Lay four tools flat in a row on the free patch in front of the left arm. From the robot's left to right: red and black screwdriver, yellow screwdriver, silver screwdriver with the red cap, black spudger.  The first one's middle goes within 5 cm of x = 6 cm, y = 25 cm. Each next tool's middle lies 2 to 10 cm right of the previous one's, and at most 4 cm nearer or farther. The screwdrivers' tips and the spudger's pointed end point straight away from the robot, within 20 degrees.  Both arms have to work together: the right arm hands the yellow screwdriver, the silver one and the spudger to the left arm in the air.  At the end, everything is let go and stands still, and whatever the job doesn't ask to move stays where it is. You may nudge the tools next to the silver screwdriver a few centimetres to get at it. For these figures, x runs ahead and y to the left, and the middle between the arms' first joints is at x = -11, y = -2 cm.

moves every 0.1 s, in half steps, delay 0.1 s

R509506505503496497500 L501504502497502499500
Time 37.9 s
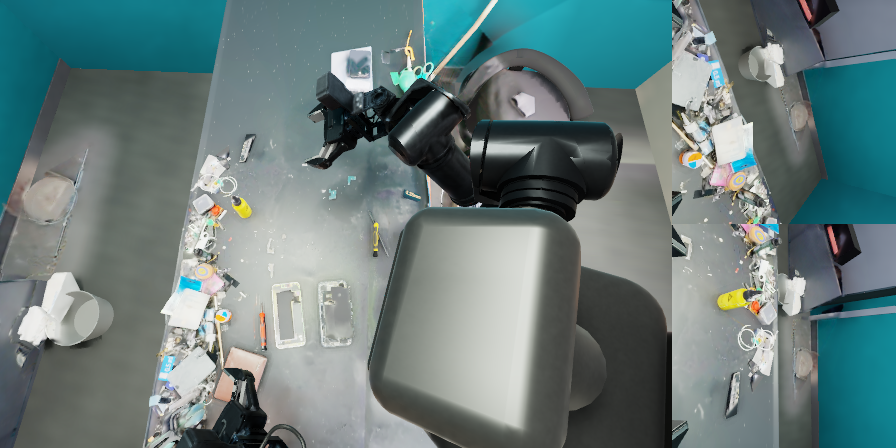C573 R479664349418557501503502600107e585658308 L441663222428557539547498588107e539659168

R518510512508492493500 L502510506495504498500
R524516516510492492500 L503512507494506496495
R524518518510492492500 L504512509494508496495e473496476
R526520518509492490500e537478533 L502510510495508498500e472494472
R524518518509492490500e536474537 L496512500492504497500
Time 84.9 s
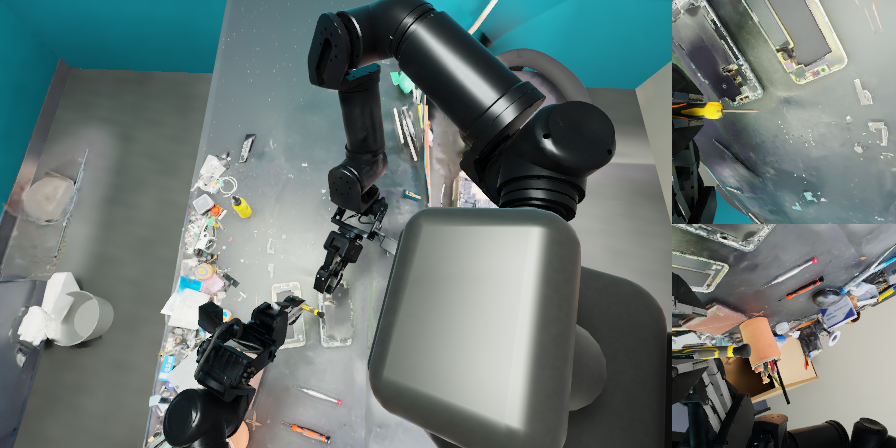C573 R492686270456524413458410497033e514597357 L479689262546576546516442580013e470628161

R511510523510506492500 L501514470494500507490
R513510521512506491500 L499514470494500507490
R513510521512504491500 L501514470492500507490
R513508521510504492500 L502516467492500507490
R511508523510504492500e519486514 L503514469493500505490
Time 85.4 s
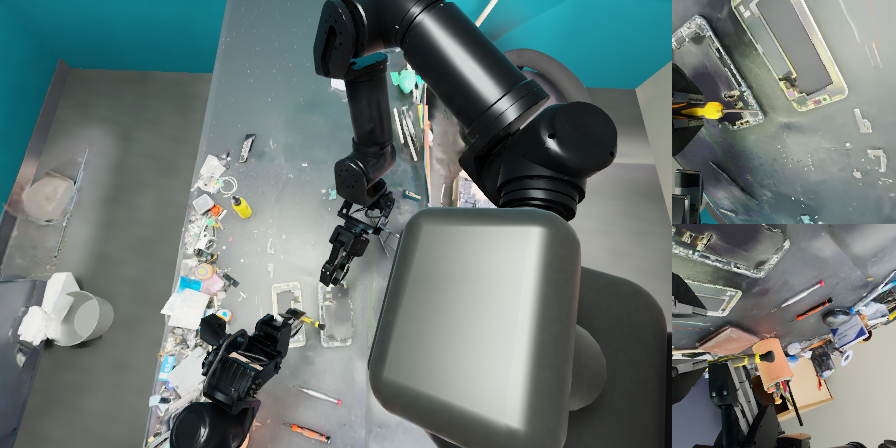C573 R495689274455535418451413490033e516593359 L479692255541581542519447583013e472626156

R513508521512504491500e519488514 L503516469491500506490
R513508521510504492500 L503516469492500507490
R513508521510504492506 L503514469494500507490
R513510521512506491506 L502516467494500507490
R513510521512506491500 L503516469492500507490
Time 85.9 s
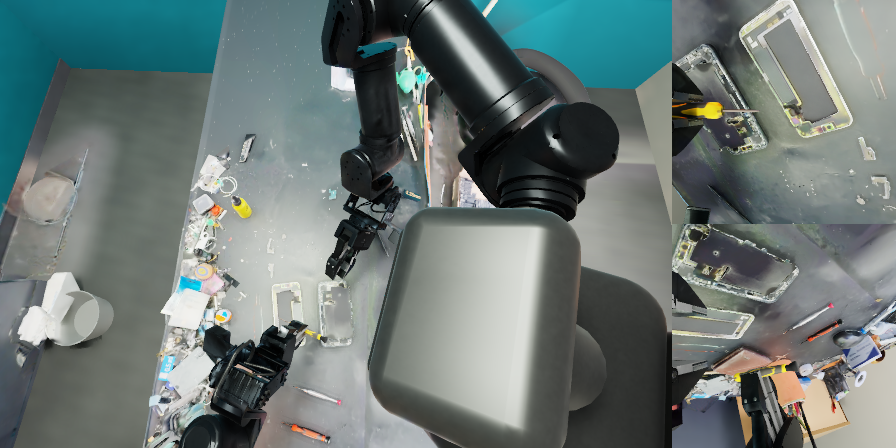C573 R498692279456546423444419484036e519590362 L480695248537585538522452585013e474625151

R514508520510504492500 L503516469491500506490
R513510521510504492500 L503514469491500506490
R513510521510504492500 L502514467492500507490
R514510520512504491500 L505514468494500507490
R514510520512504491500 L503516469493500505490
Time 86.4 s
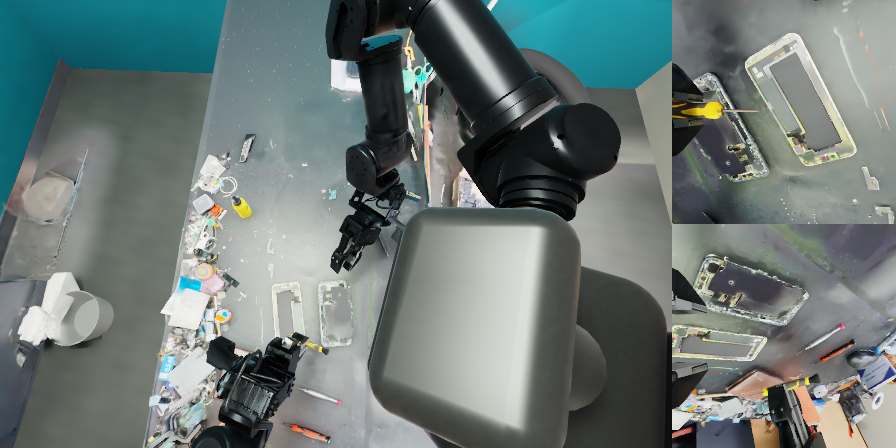C573 R502694283458556429438425478038e520587363 L481698241532589533524459588013e476623147

R514508518510504492500 L503516469491500506490
R513508521510504492500 L503514469492500507490
R513508521510504492500 L505514468494500507490
R513510521512504493500e514492507 L502516467491500506490
R514510520512504491500e514494507 L503516469491500506490
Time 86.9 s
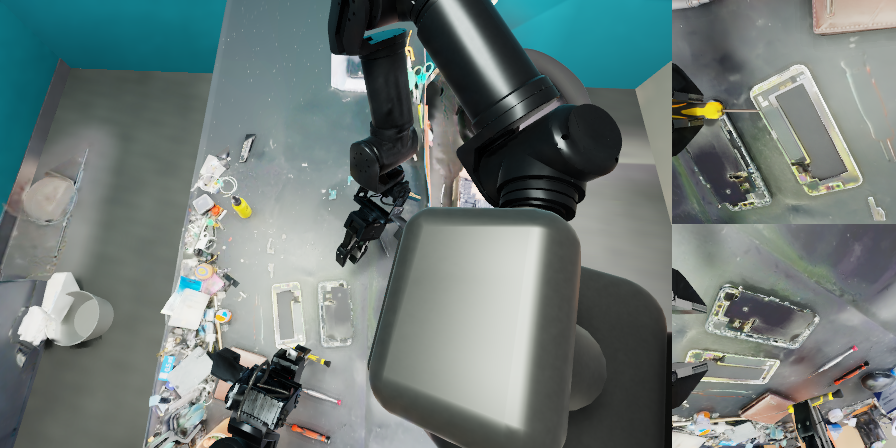C573 R505697288460565436432432473038e521585363 L482701235527592528526465590013e478622143

R516508518510506492500 L503514469494500507490e517500483
R512508519510506492500 L504514466494500507490e519500482
R516508518510504492506 L503514469492498507490
R514510520510504492506 L501512470492498507490
R516510519512504491500 L501512470493500505490
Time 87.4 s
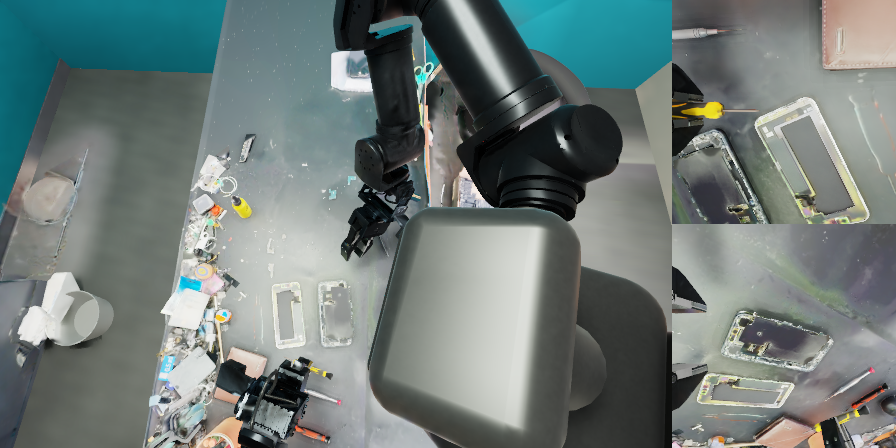C573 R509699293463574443426440469041e523583364 L482705228521595522527472592013e482621140

R514510520512504491500 L502514467491500506490
R516508518510502492500 L503514469492500507490
R514510520510502492500 L505514468494500507490
R514510520512504491500 L505514468493500505490
R514510518512504491500 L505514468491500506490
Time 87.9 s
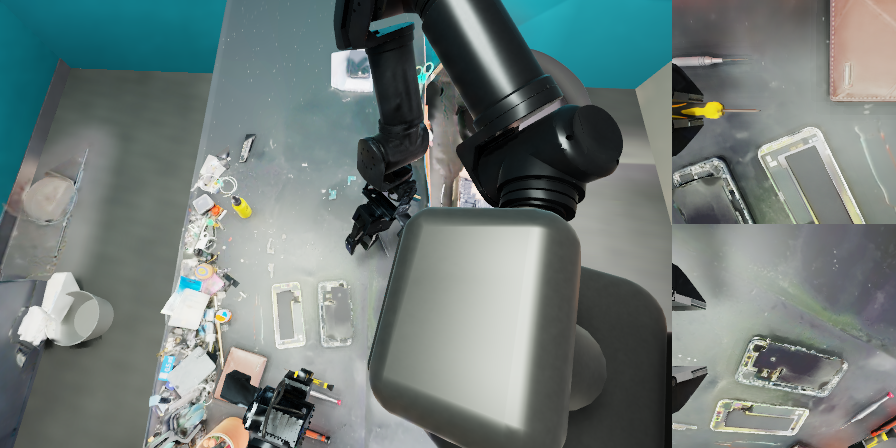C573 R512702297468581452421449466044e522582364 L483708221516597517529479593013e484620137

R515508516510504492500 L503514469491500506490
R516508518510504492500e506498504 L505514468493500505490
R516508518510502492500 L502514467492500507490
R514508518510504492500 L505514468492500507490
R514510520512504491500 L505514468493500505490
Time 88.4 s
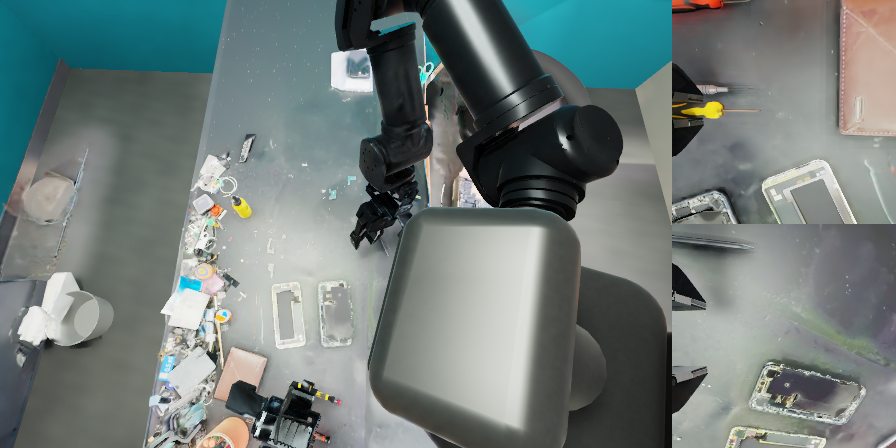C573 R516705302473588461417458464044e523582364 L483711214511599512529486595013e486618134

R516510518512504491500 L504514466493500505490
R515508516510504492500 L502514467492500507490
R517508515509502490506 L505514468491500506490
R517510515510502492506 L507514469493500505490
R515510516510504492500e503508503 L503514471493500505490
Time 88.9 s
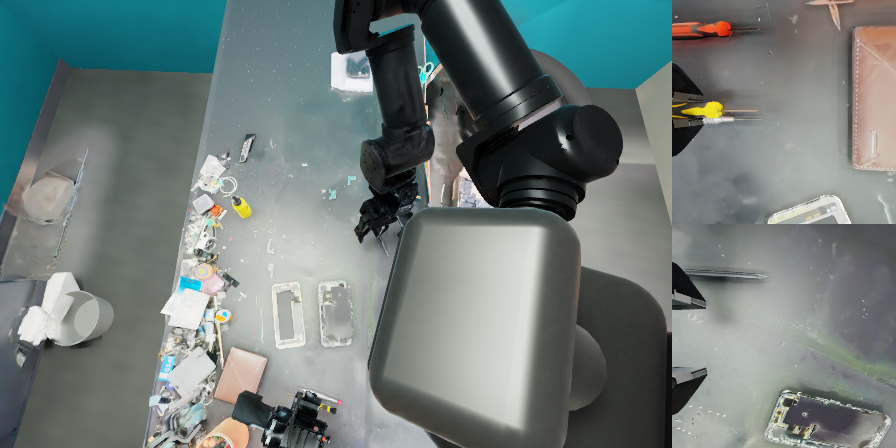C573 R520707307478593470413468463047e522582363 L484714207505600506530493595013e489617132

R516508513510504492500 L506512472493500505490
R511506513508504493500 L502510473493500505490
R512506508504502494500 L504508477495500504490
R511506511507502495500 L500512485
R510508513509502494500 L502514488
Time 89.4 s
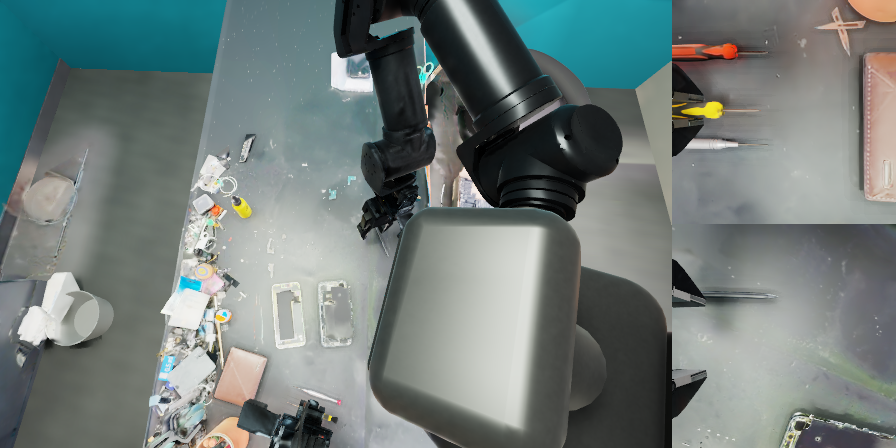C573 R522709310483596478410476463049e522583363 L485717202502600502530497595013e490616130

R512506508506502493500 L500514489496500501490
R510506509506502493500 L499514492
R510506509506502493500 L500512494
R507504508507502495500 L500512494
R507504508505502496500 L500510494
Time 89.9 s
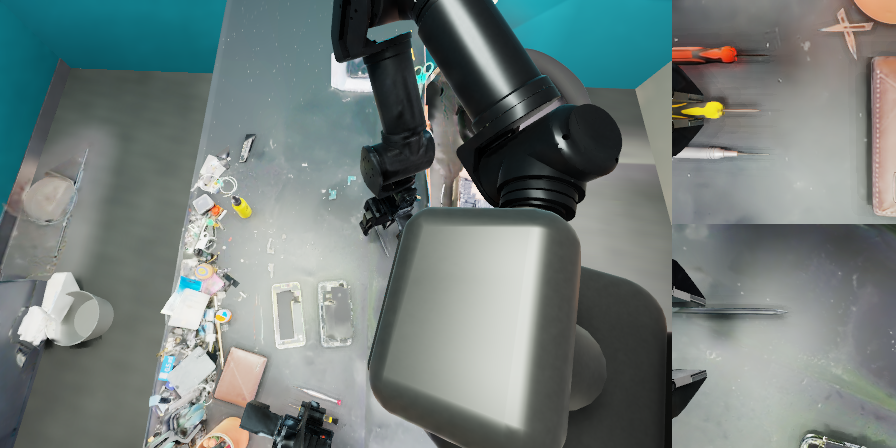C573 R525711313488598484409483463049e521584363 L485720201501600501530499595013e490617131

R508504503505502496500 L500510494
R506504504 L500508494499500503490
R508502503504500494500 L500508496
R509504507508502493500 L501508497
R505504507509502494500 L499508498
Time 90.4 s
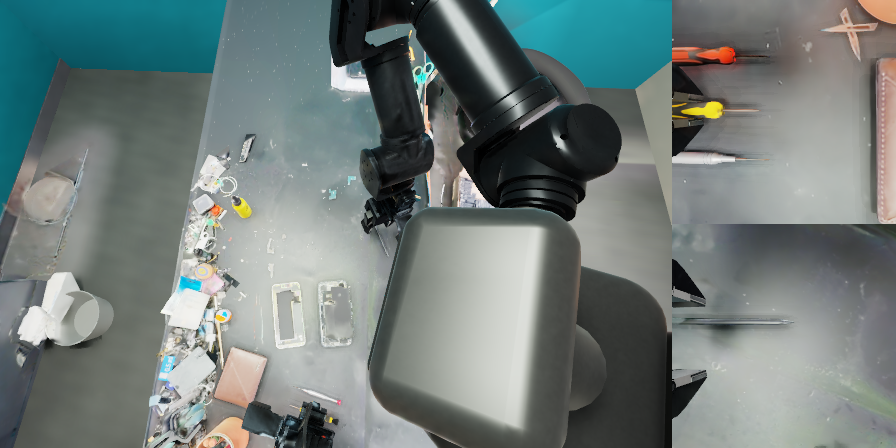C573 R526711315491599489407488464049e520586362 L485721200500600501530499596013e491618131

R510504503508502493500 L499510496
R510504505508502493500 L499510496
R507504502506502493500 L499508496
R507502502508504493500 L499508496
R504502505510504492500 L499508496
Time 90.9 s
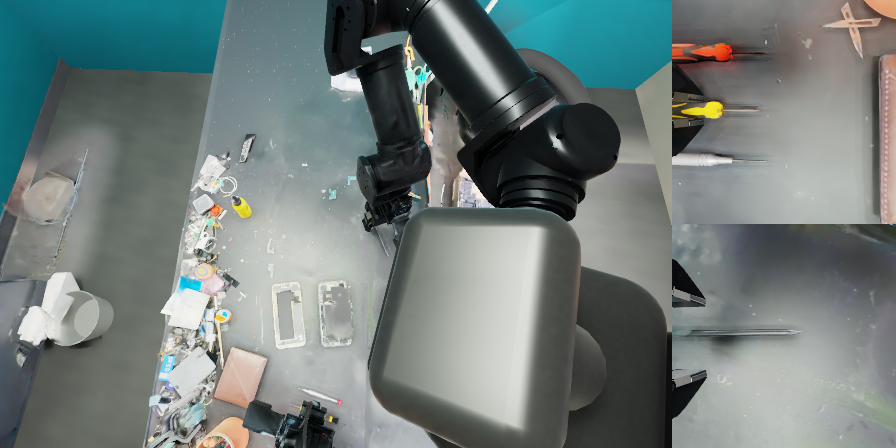C573 R528712317497600497406496466049e518588361 L485723200500600501530499596013e491619131

R504502499504500494500 L499506496
L499504496
L499504496
L499504496
L499504496
L499504496
L499504496
L499504496
L499504496
L499504496
L499504496
L499504496
L499504496
R499512503502500499471 L499504496498500501514
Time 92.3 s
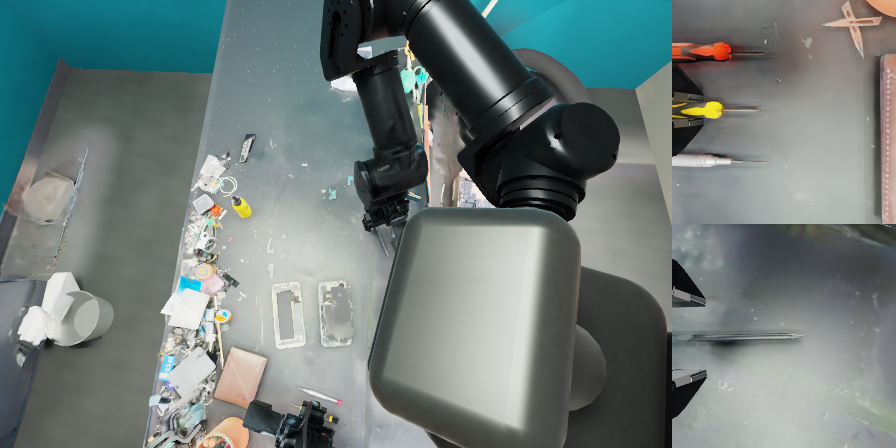C573 R528713317500600500406500466049e517590360 L485724200500600501530499596013e491619132

R498522505502500499471 L499504496498500501509
R498526505500500500480 L499502496498500501507
R499528503498498501494 L499498498
R498530501 L499496498
R501530502 L500494500
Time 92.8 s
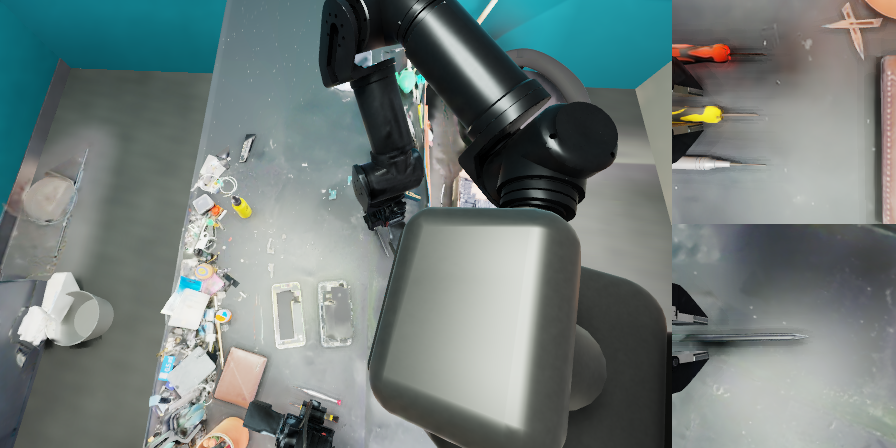C573 R528718318501600500406500466021e516593359 L485724200500600500530500596021e491619132

R497524499 L499494498
R497518499 L498484501
R497516497 L498476501
R497512497 L496470506504500500500
R496506495 L495468509507500502500
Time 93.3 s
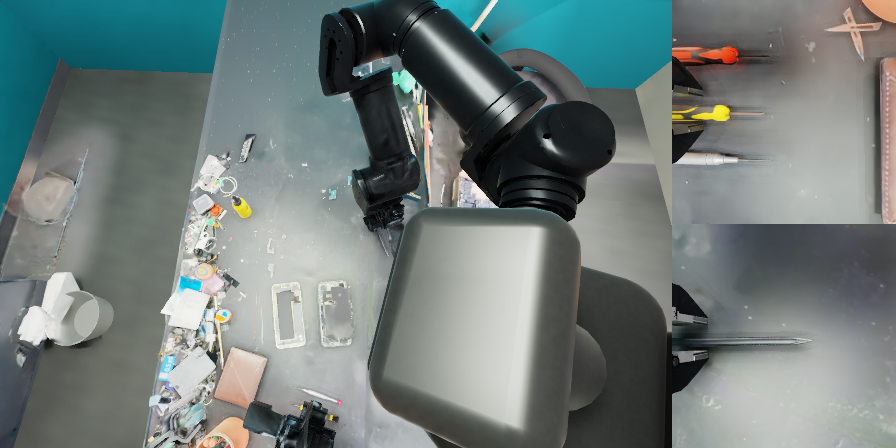C573 R528724319501600500406501466021e516597359 L486721200500600500530499595021e491617131

R496504495 L495474509507500502500
R495502498501500502480 L495478515512500502505
R496500500501500502480 L495480519514500503505
R500500500500500500489 L494478517515500505500
R497500499501500502495 L497478519516500502500
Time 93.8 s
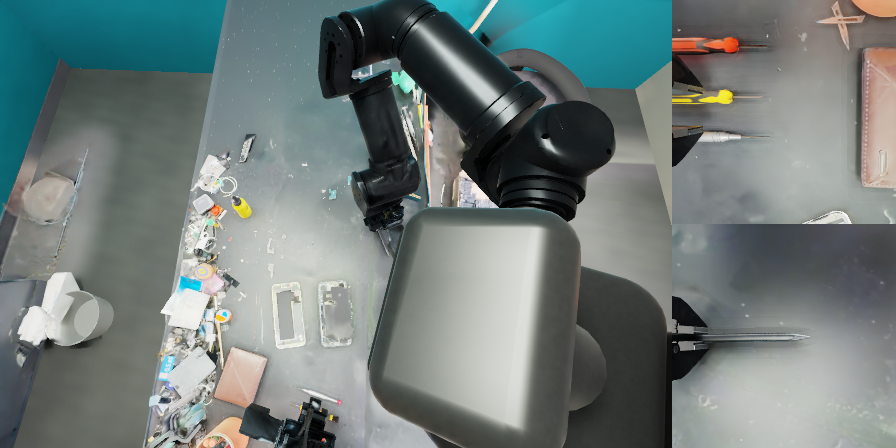C573 R528724318501600500406501465006e515598358 L486715204499599510530490595025e492613128

R497492499501500502495 L498480518516498502500
R497482499498500501495 L497480519516498502500
R497474499 L500480517514500503500
R496472501 L497478519514500503500
R495472493497506497495 L500482515513500501500
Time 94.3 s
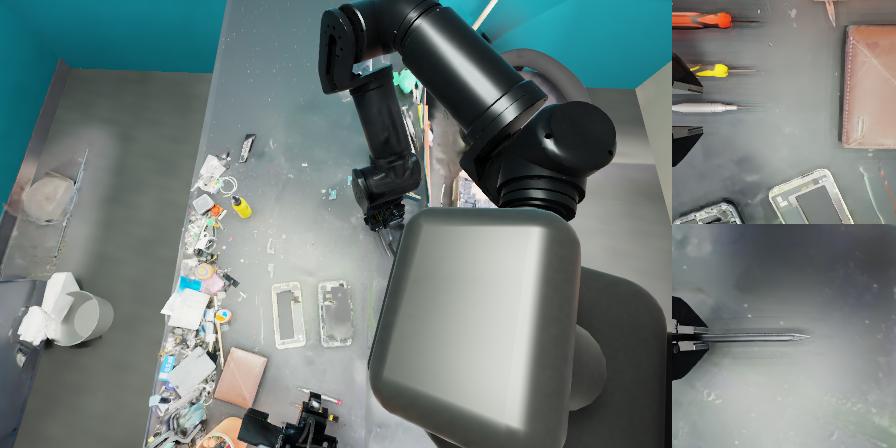C573 R528721318500600499406500465006e516596359 L486710209497597525530477593026e494609126

R493474488493510494495e520478518 L496486512510500503500
R487476484493512494495 L497488510509500501500
R486480486495510498495 L497490510507500502500
R486484482492510497495 L496490506505498502500
R489486477490514491495 L499488509507498502500
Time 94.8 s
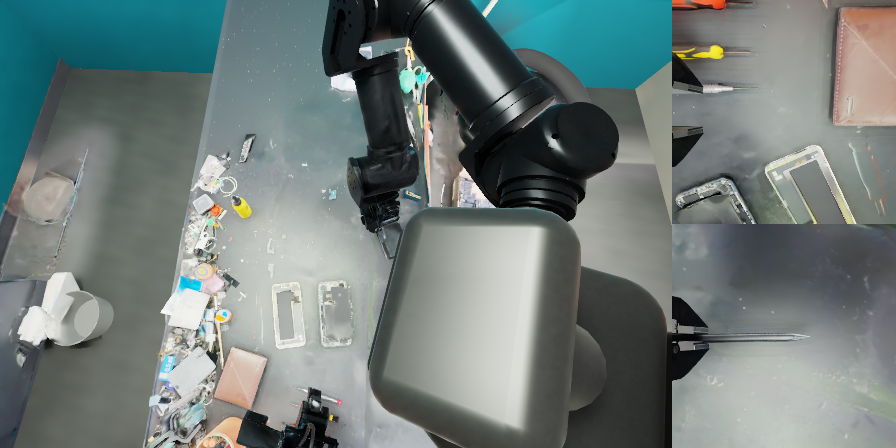C573 R527716315505600494404503472006e519591362 L486707212496594533530470590026e495607124

R482488475488516492495 L499488509507500502500
R478488477489514494495 L499490509507500502500
R480488478491514493495 L497490510509500501505
R482488477491516493495 L499490509509500501505
R482490475488516492495 L498488507507500502500
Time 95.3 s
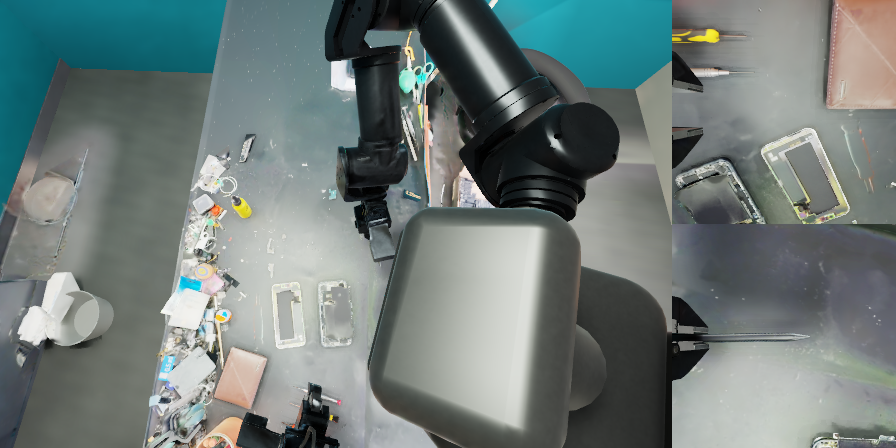C573 R524713308512598484402509483006e522590364 L486705215496592540530463588028e495605124

R484490476488514492495 L499488509507500502500
R485490478491514493495 L499490509507500502500
R486488475490516491495 L499490509507500502500
R485488474488516492495e519510510 L501490508507500502500
R484490476488516492495e519512510 L501490508507500502500
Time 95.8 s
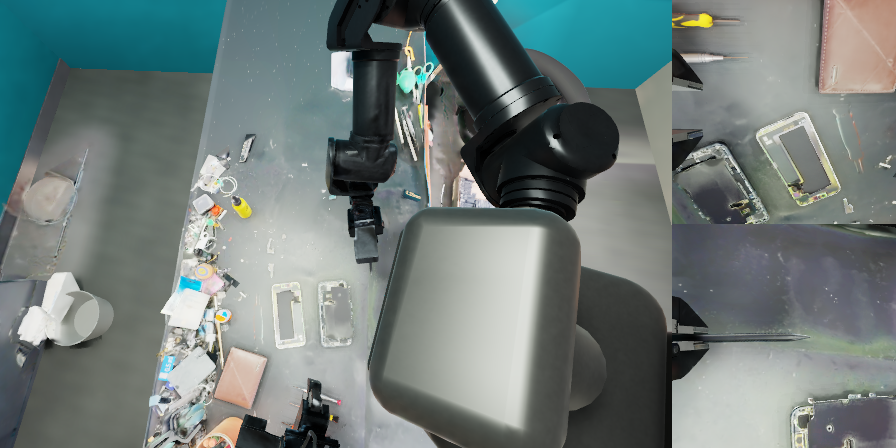C573 R521710302517595472401516495006e525590365 L485702217495588546531457585030e496604123

R488490475488516492495 L501490508509498501500
R486490475488514492495 L501490508509498501500
R486490475490514491495 L503490507506500500500
R484490476490516491495 L501490508506500500500
R486488475488514492495 L499490509507500502500
